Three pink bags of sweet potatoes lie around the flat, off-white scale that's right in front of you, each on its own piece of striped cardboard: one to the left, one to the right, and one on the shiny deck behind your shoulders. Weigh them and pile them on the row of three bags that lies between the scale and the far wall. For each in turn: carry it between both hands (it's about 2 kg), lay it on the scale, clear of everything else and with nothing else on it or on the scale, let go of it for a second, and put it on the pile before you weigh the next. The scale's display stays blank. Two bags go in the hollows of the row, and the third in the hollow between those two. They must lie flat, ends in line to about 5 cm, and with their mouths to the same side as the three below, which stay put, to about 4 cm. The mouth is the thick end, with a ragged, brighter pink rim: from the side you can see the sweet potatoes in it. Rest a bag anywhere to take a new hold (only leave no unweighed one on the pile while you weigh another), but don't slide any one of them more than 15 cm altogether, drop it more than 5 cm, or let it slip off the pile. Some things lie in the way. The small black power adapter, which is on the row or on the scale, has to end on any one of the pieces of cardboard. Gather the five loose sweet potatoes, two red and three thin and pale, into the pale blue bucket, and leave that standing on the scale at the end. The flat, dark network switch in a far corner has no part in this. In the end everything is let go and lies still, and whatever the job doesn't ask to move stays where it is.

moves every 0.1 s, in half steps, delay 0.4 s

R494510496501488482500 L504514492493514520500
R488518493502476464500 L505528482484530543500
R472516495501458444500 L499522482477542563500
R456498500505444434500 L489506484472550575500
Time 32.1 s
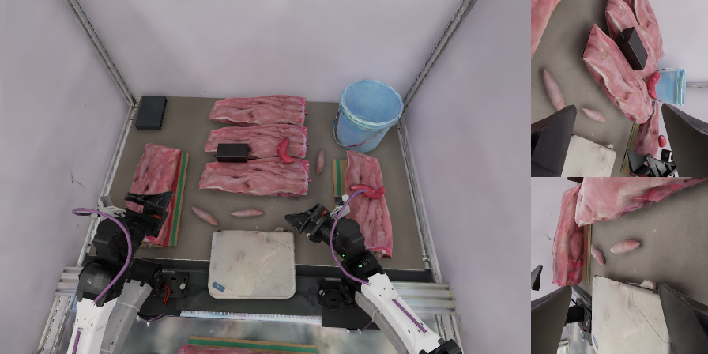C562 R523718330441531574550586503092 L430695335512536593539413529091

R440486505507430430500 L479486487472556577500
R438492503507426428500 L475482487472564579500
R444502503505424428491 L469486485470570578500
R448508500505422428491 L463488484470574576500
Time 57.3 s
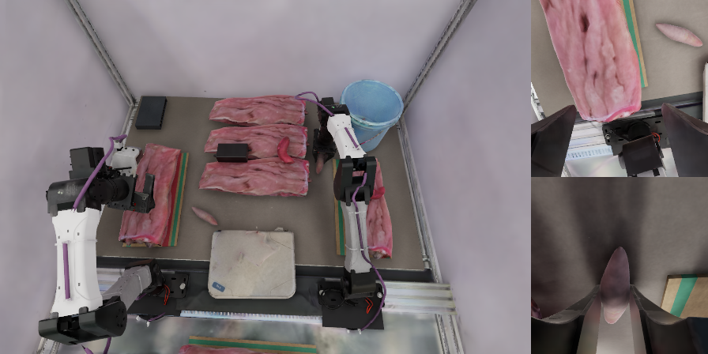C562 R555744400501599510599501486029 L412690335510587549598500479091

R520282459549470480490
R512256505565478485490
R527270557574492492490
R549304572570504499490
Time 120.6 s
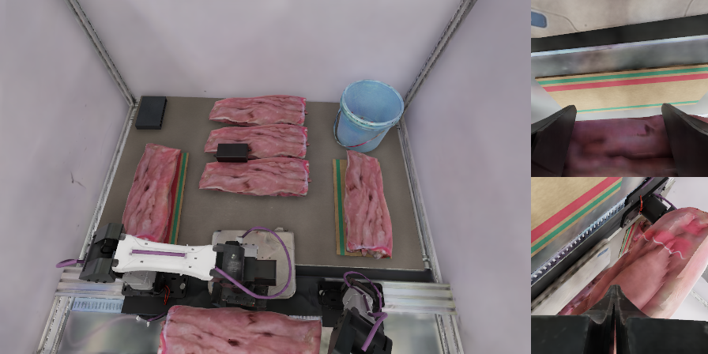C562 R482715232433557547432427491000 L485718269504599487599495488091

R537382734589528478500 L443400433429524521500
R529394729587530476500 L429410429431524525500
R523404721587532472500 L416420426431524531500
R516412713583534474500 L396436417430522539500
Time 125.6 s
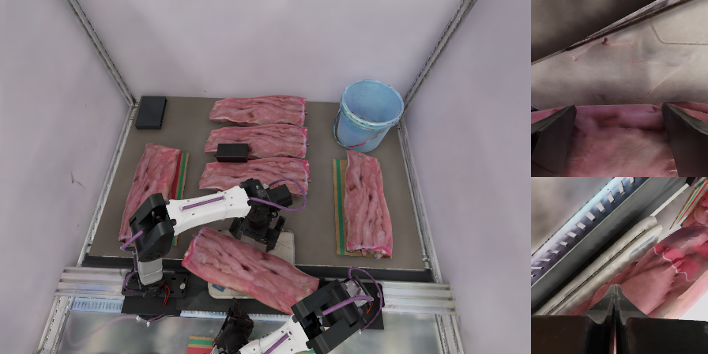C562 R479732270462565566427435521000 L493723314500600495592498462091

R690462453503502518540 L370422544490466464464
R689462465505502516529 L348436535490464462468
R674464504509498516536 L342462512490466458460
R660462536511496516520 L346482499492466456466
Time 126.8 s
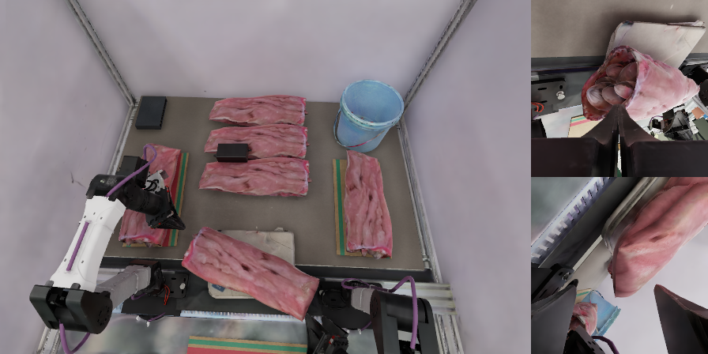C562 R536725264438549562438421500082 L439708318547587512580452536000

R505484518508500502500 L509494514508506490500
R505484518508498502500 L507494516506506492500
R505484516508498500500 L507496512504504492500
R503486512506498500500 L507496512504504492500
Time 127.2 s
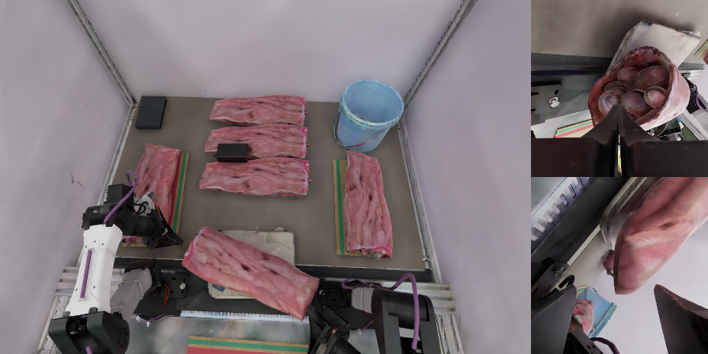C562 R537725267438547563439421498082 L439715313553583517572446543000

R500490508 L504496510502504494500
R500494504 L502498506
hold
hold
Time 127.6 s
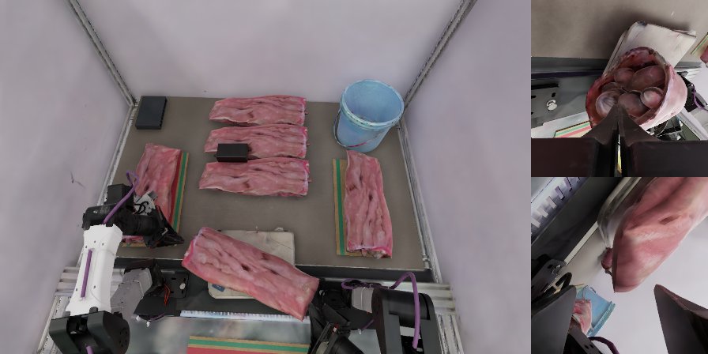C562 R537724268437545563439421496082 L439715314555582518571443541000

hold
hold
R486502499500496506500 L506502502502500498500
R474504499500490510500 L512508501502502496500
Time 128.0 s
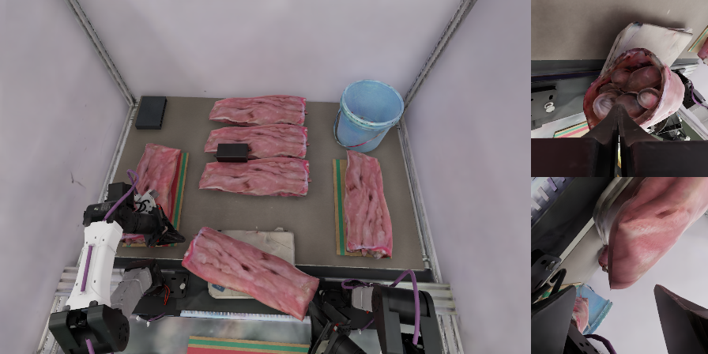C562 R537723269437544564439421495082 L440715314557580517570441540000

R464504504501488514500 L520514497498504492500
R456506506501486516500 L525522487492506490500
R454508508501488516500 L529520481489506488500
R454508508501488516500 L529518481487506489500
R458506506501490514500 L523512485490504490500
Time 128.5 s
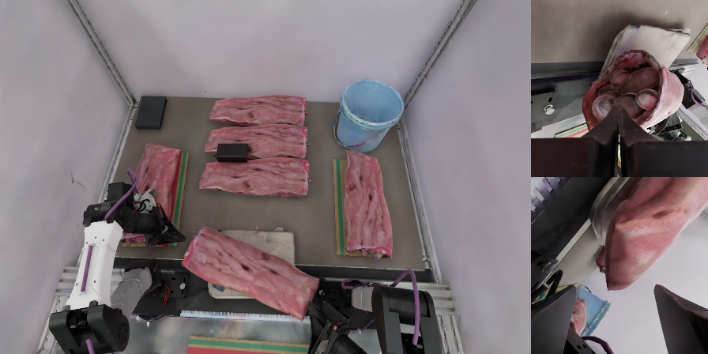C562 R536722270434541563442419492082 L440715315558579518570440538000

R462504504501492514500 L519508487490502492500
R468504502499494512500 L512504491492500494500
R474504499498496510500 L510504492492498496500
R480504497498494508500 L506504492492498498500
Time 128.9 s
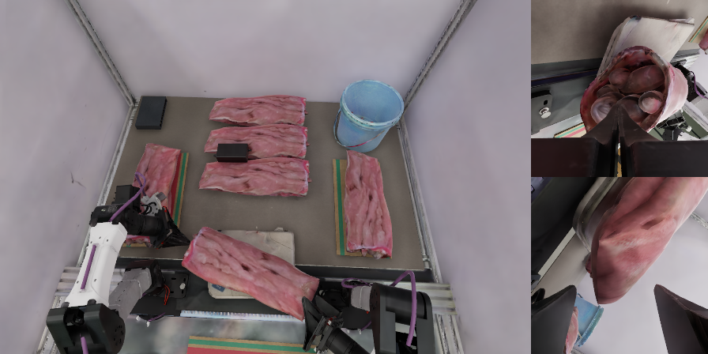C562 R531722273430535562447416487082 L444718313562577512569438537000

R480502495500494506500 L506506492492498498500
R480500493500492506500 L506504492492498498500
R482498493500492506500 L506504492492498498500
R482498493500492508500 L504504494494498498500
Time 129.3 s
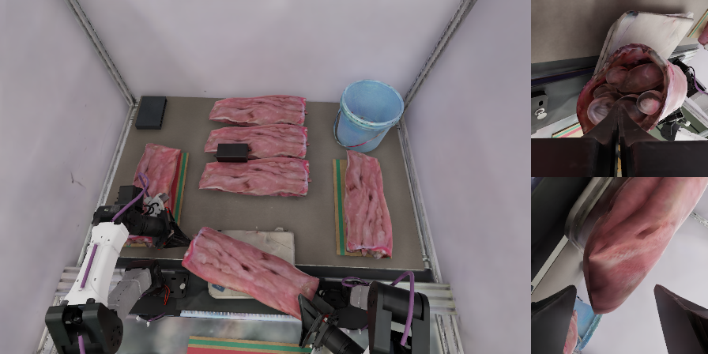C562 R529723275430534563448415488082 L445718312564576512568437537000

R482498493500492508500 L502502496
R482496491500492508500 L502502496
R484496491500492508500 L502502496
R484494491500492508500 L502500496
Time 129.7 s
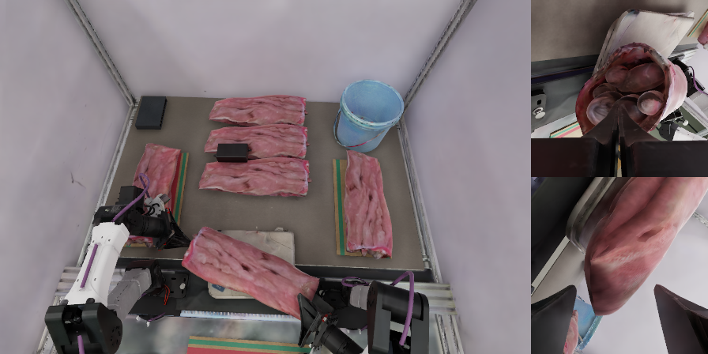C562 R529723275430534563448415488082 L445718312564576511568437538000

R484494491502490508500 L502500496
R484494491502490508500 L502500496
R485492489502490508500 L500500496
R485492489502492506500
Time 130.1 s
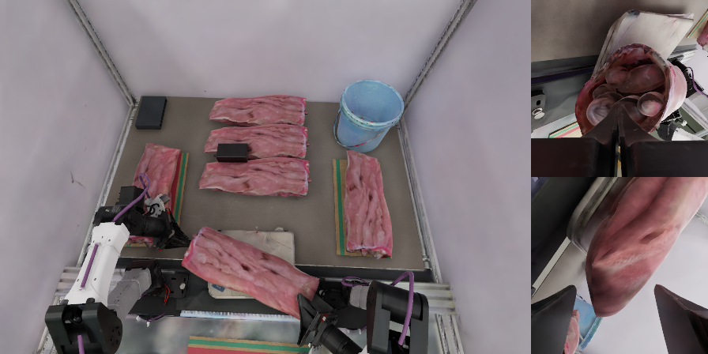C562 R529724275431535563448415489082 L445718312564576511568437539000

R488492491502492506500
R488492491502492506500
R488492491502492506500
R471474485509482514500 L517488479490502490500
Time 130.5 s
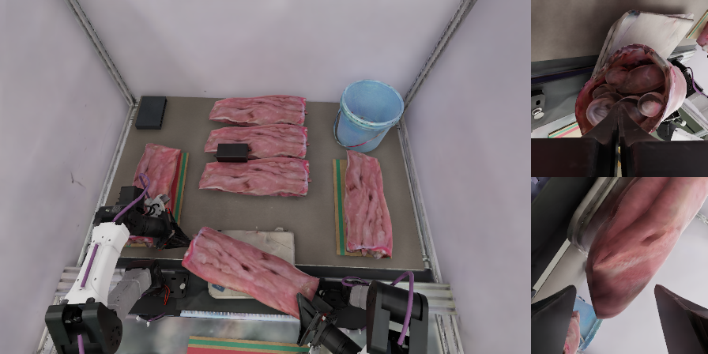C562 R528724275430534563448415489083 L445718312564576511568438539000

R453458482517474519500 L532478458479504479500
R449440476529462523472 L545458446468502465500
R444424469543450526472 L557438431460502452500
R440402465555444523477 L563420433459502446500
R434372463571438521490 L567404431457500440500
R434354461575436516491 L571388433457502436500
R432338459581434514491 L573372432455502432500
R432326455579434512492 L577362440459506432500
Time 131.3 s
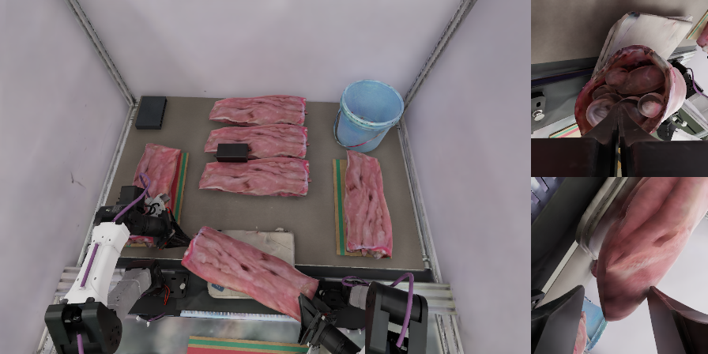C562 R529726275431535563449414491064 L445719312564576511568437538000

R432316453579434510490 L580352448465508430500
R427312445573436511490 L588350454464518426500
R423316444573438513490 L594352455460524424500
R419322444575442512490 L602360457456530422500
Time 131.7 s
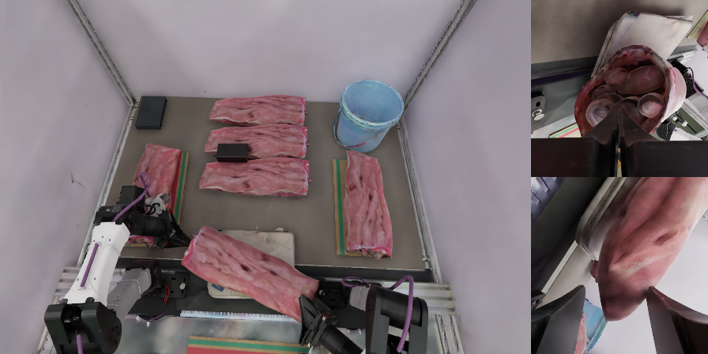C562 R529726275430535563449414492063 L446718313564576511568437538000

R416328450579446512504 L606364461454534420500
R412328466581454512500 L608364463452534422500
R407328480581462514500 L608356461448534422500
R404326497583472514500 L608348459444532425500
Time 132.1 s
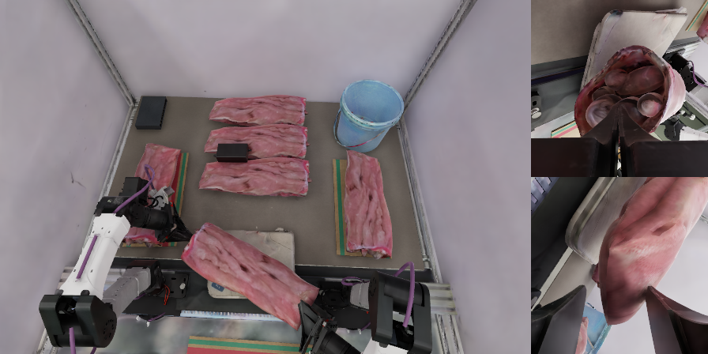C562 R527721268428540557451413499061 L448714316565576505572437530000

R404326511587478514500 L608342453438530427500
R403332519587482512500 L612340447436528427500
R405336529589484510500 L613336438433526429500
R408340538588486506500 L615340430427524431500
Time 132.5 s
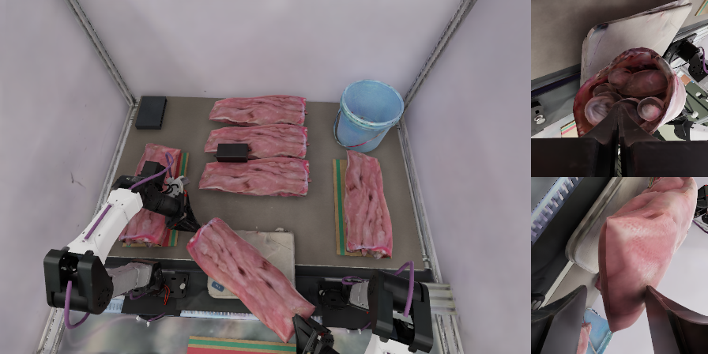C562 R522718261429545555449414504060 L453715322564576493576438521000

R412344544586488504500 L614342422423524434500
R416350552586488502500 L614346410419524438500
R421354560586488500500 L613348400415524440500
R425356568588488496500 L611348393411524446500
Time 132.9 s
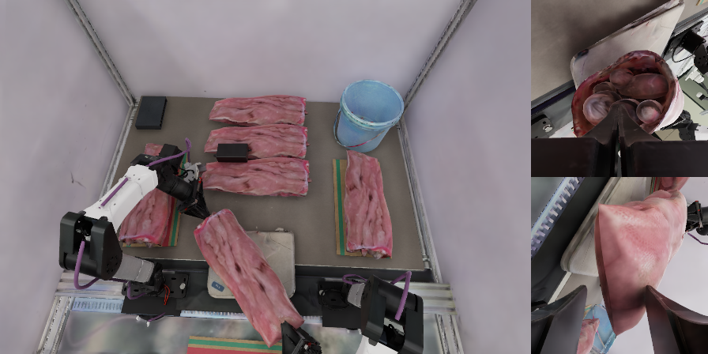C562 R513715256435547560451414515060 L461714333564575484577436505000

R427358574588488494500 L611350385410526450500
R430358581588490490500 L608352379410526456500
R432358591590492488500 L604354375408526460500
R437358599589496484500 L598356373412526466500
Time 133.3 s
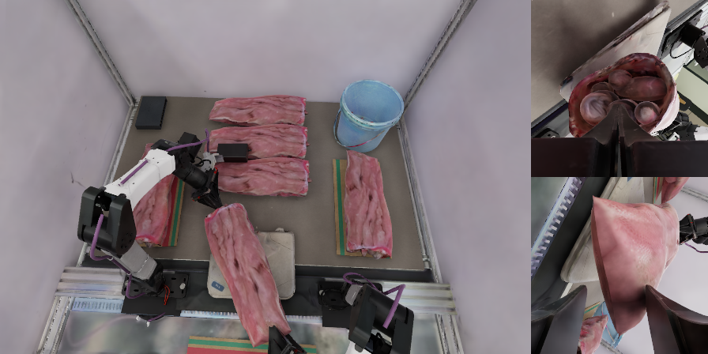C562 R507715254439548563454414521060 L469714339564573477574433495000

R441360609591498482500 L594360373414526470500
R447364613591498480500 L586364368417526476500
R454368616589498476500 L578368364419526480500
R462382622591498472500 L569380361417524486500
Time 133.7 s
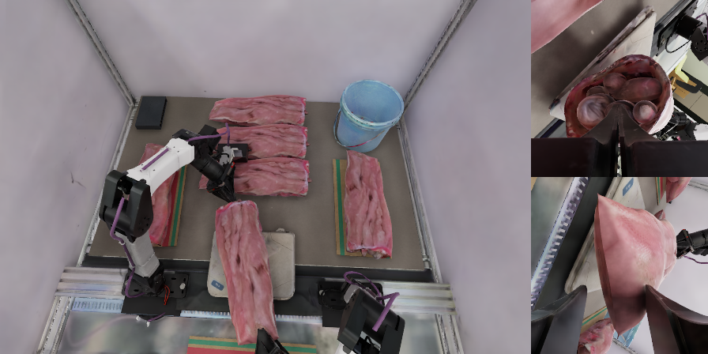C562 R498715252442549565461413531060 L481714344564569467568429484000

R468396626591500468500 L561392359417522490500
R484408623590496464500 L543406354414516496500
R500416618590496460500 L523420353410510504500
R517426613580498452500 L501436358417510514500
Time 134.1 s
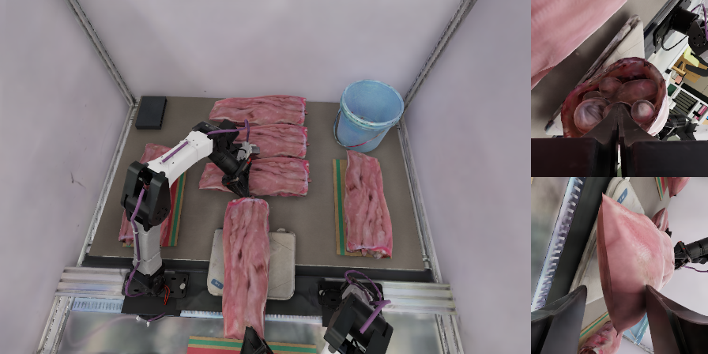C562 R491716253445548568466413535060 L490714346563567461563426476000

R529440611570502449500 L489456364427512524500
R524466585542504458523 L487482404453510520500
R519492559516506467523 L487510443477510517500
R509508520495504478517 L493516486496506508500
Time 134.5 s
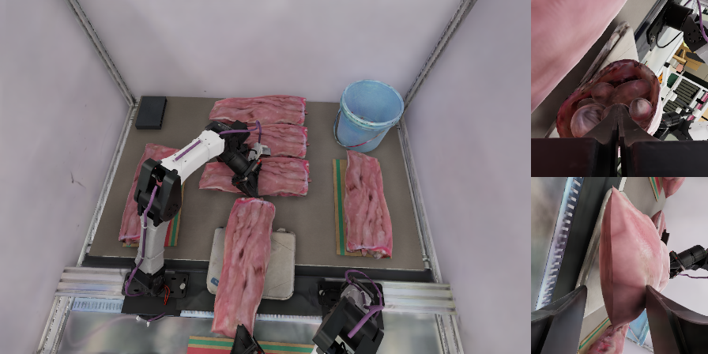C562 R486718254444545570471411534060 L496715346564562455557422474000

R501520472478498491500 L496520536516498501500
R500512466478496495500 L494508538518496499500
R500512468478498497500 L494506534518498499500
R501512472478500497500 L495504530516498499500
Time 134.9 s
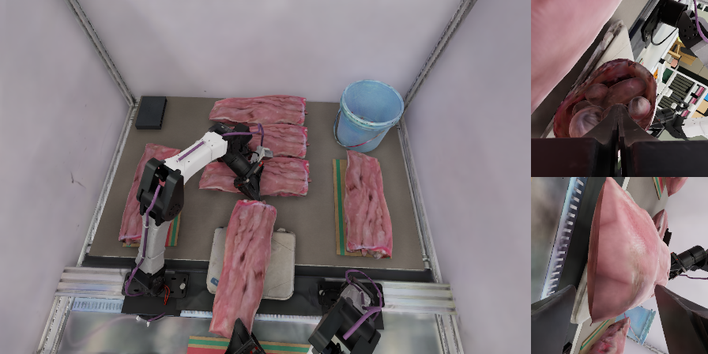C562 R486721256447546571469411534084 L498716344564560452556421476000

R503512472478500497500 L493504528516498501500
R503512474478500497500 L493504528516498501500
R503512472478500497500 L493504526516498501500
R503512474478500497500 L493502524514498501500
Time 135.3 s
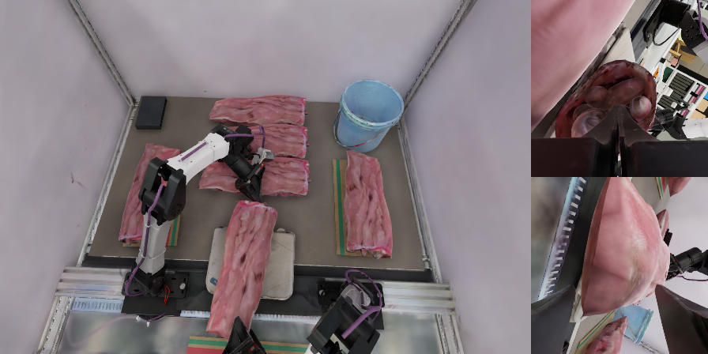C562 R485721256447547571467412533084 L498718344564560451556421476000

R505510476480500497500 L497498518510500500500
R507510482482502495500 L500494510508502498500
R511512487486502493500 L502492506506502498500
R512514491490502492500 L504492502
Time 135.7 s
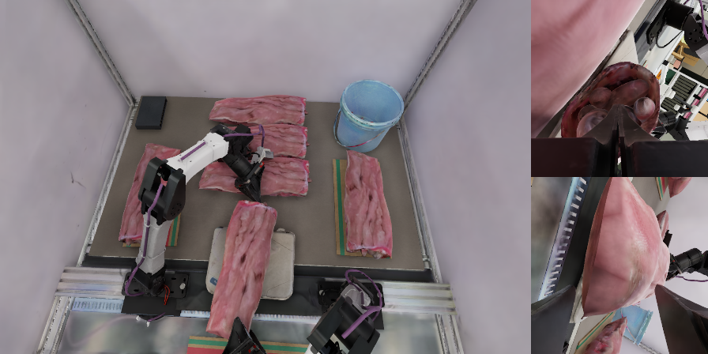C562 R485721255446547570468412534084 L497719346564562454557422474000

R510514498494502492500 L502494500
R508510500496502494500 L502494498
R506506502 L502494498
R504502504 L502494498
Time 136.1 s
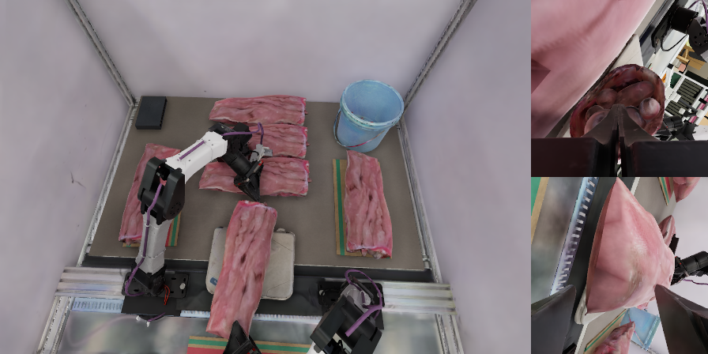C562 R484721253446551567468414539084 L497719347563563456557423472000

R502500504 L502494498
R502498504 L502496498
R500498504 L502496498
R500498504
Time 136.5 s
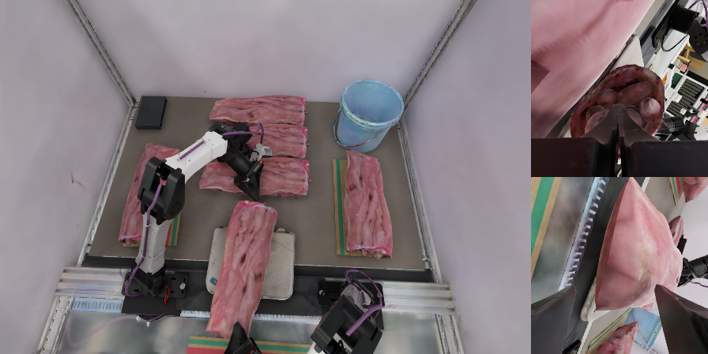C562 R485723252448555566466416543084 L497719347563563456557423471000

R500498504
R500498504
hold
hold
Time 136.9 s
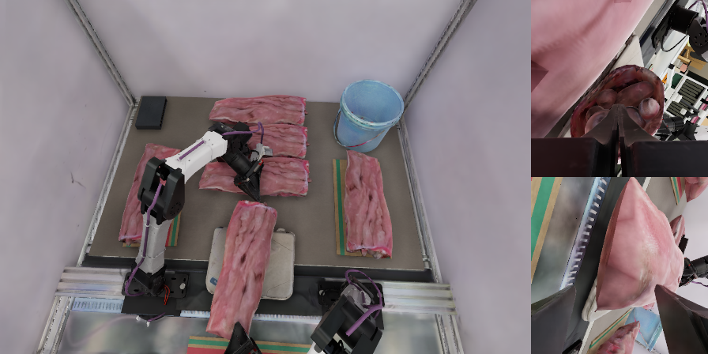C562 R486723252448555566466416543084 L497719347564563456557423471000

hold
hold
hold
hold
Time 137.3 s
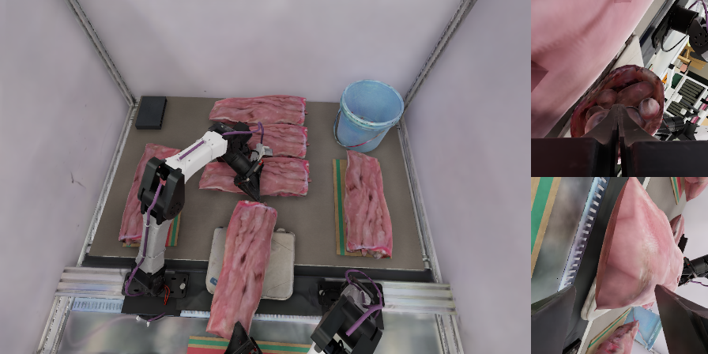C562 R486723252448554566466416542084 L497719347564563456557423471000

R501500482498494502500 L499488518506496498500
R504500460494490502500 L500480534512490497500
R505502434484484503500 L497460552530486499500
R504504410472478501500 L491444565546482502500
R519486439454476500500 L468422534560480507500
R535462474438476499500 L450406498569478511500
R562438537426476498500 L429420437567478517514
R578428576420476498500 L423440400561478521505
R577450602422478498485 L430480373553484523511
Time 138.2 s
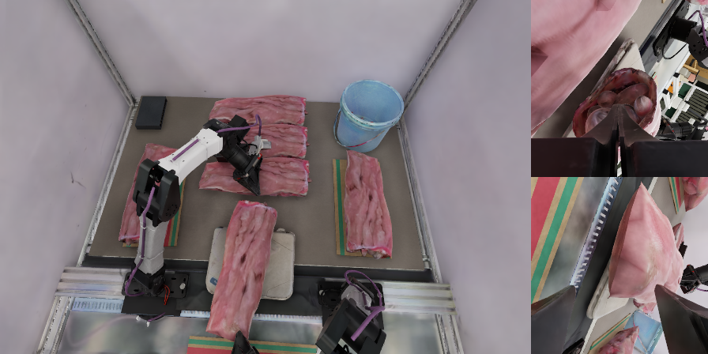C562 R487723244443558558462419544084 L496711353566569470557428461000

R571474611426478496485 L436508371547486526500
R561488599432478501475 L436530377545486524518
R554490591434478507484 L436538383543484524512
R540472590441486523471 L435536389545486518521
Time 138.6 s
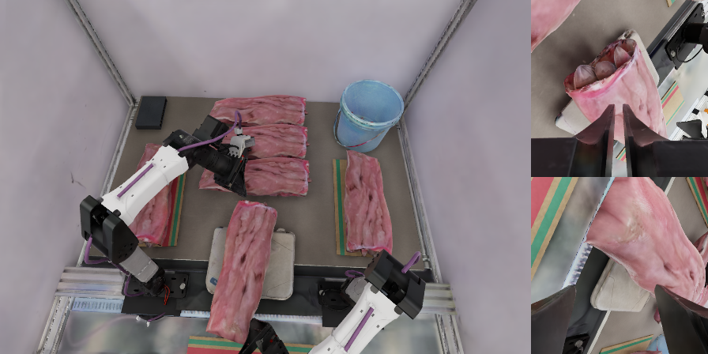C562 R498711255438571533462436566081 L485696339566575496562444445007

R529456595448494537481 L435532397547488512514
R509458614454508534468 L441536391544502506527
R490468629455516528480 L448540384540512504519
R464482636447512521475 L472546375543526510532
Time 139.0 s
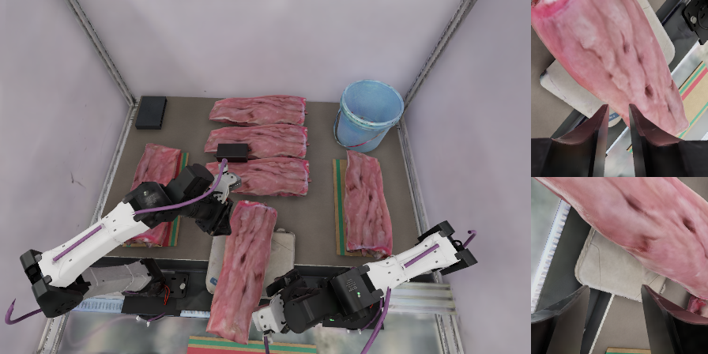C562 R511704279433574512471460587052 L475695312561578512562463431024

R445480643443508523488 L496556372547532520520
R429490642439500523487 L514564377563530523528
R427498644439500525500 L528570379575528522515
R410508636439498523500 L539560394587524512511
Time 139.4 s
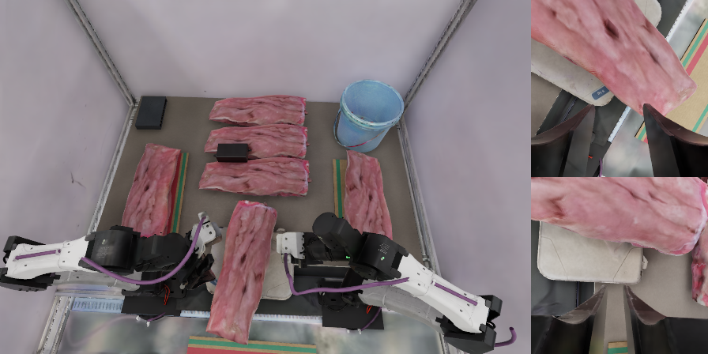C562 R520699305428567518505479598016 L466695286568572513544475413055

R400516629437496523500 L545550404590524502500
R387538600437492519500 L553544433594522493500
R385562572433492515500 L558540455596520489500
R411562524441492513500 L563538485594516489500
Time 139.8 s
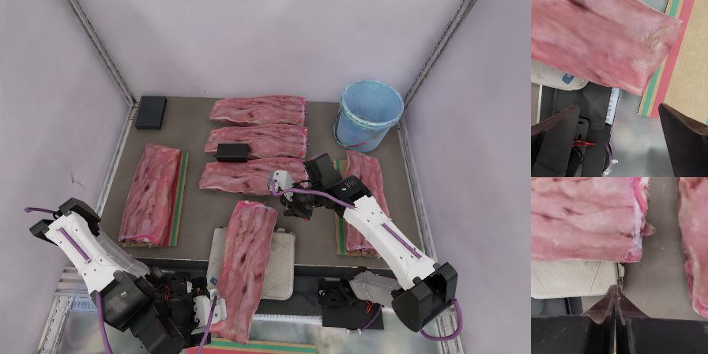C562 R514702331429570506520512597000 L464705261559579513514506401085

R432550493451492512500 L562538505594514493500
R453518474467492514500 L549526522580514494500
R463494476479492517500 L535512526566514495500
R469486485487492519500 L523496527546512494500
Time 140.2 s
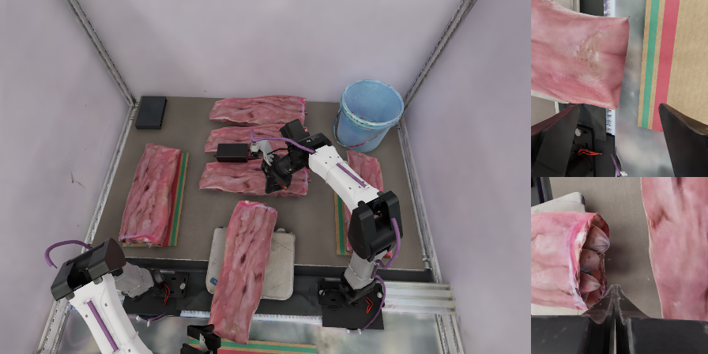C562 R499712352428568485522542588000 L471717244559571539497549413085

R471490487489494517500 L519486521534508492500
R473494489491494516500 L517486515526508493500
R473496489491494516500 L515488513524506493500
R476496491493494514500 L513494515524506493500
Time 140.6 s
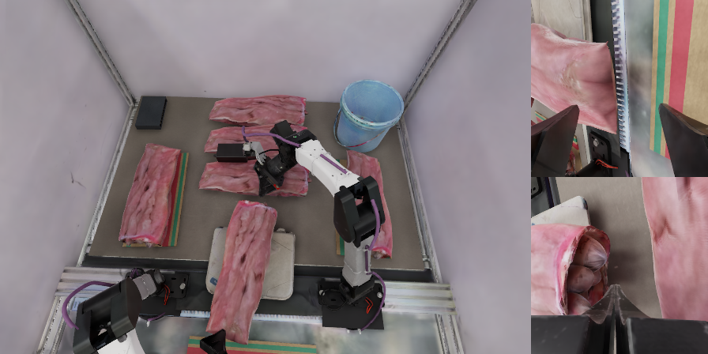C562 R497715350429567478522551583000 L475723245559560554493570429085

R480496495495494512500 L513494515524506493500
R486494499498496510500 L511496514520506495500
R490492502502498508500 L508494510514504495500
R496494502 L506492506508502496500
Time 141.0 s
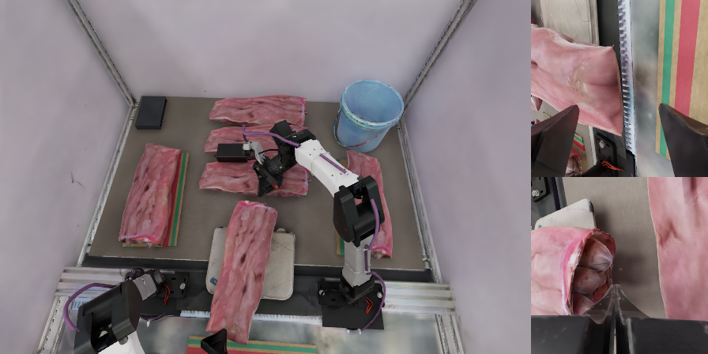C562 R495715349427564475520554582000 L476721245560558555493572431085

R498496504 L502494504504502496500
hold
hold
hold
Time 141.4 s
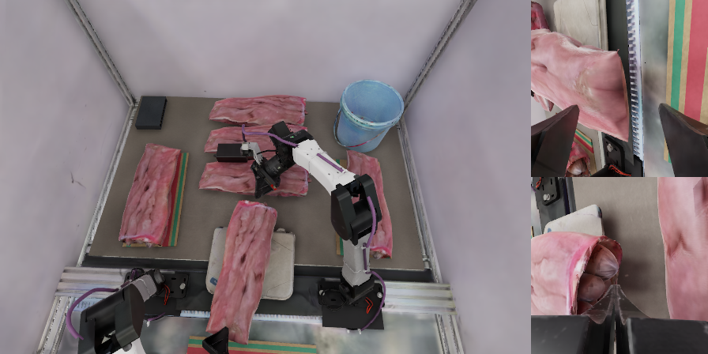C562 R493715348425561473517557581000 L477721247562553558493577437085

L498504500
hold
hold
R504500498
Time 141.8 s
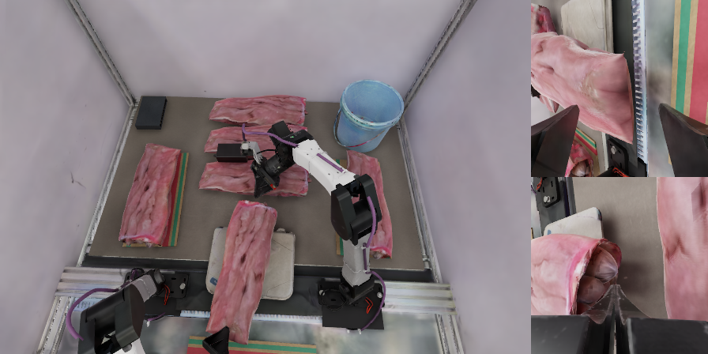C562 R493715349425560473516556581000 L477720247563551558493579439085

R504500498
R504500498
R504500498
R504500498
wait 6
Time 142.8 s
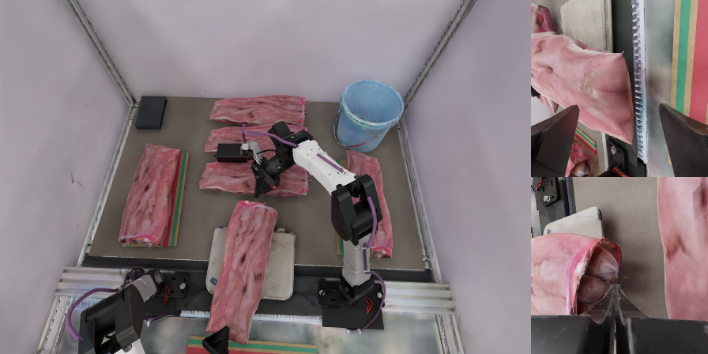C562 R493714348425560473516556582000 L477721247563551558493579439085

R500508494498498498500 L504498506506500496500
R497514486496496496500 L511496514512502491500
R495520476492494496500 L513496525517504489500
R494526468490494494500 L516496533523504487500
R494526464488494495500 L518496535525506487500
